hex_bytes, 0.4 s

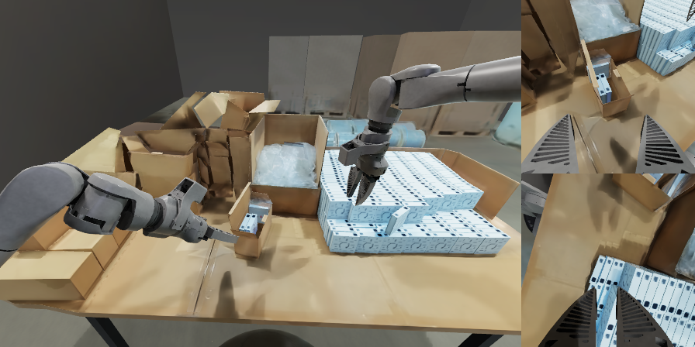R 311 419 558, -1 100 6, -29 -6 95, 34. L -123 459 452, 38 74 55, 82 0 -57, 118. Base. Camera 649, 0 51 86, 100 0 0

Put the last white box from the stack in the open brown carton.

2FB6237F584C6A4551B88800800800800800800034800800800
